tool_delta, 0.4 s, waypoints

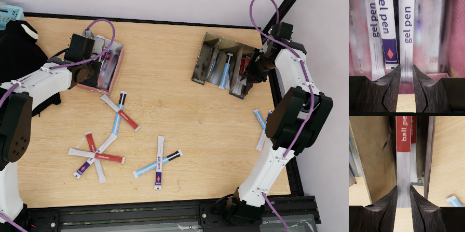R 384 780 488, -1 94 34, 91 15 -39, 17. L -167 827 463, 13 82 55, 97 0 -24, 17. Camera 853, 14 92 38, 99 -15 0

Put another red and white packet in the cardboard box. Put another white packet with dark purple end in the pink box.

R497501510501497500512 L508502503499510501513
